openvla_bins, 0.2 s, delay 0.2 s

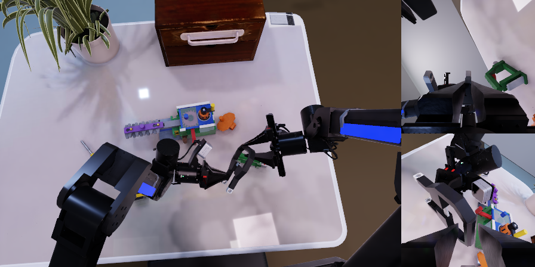R 127 45 592, -89 17 43, -27 -94 -20, 29. L 72 124 631, 99 9 13, -12 -18 98, 9. Camera 759, -2 -30 -95

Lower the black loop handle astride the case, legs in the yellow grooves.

129 128 127 127 128 128 71 128 128 128 128 128 128 0
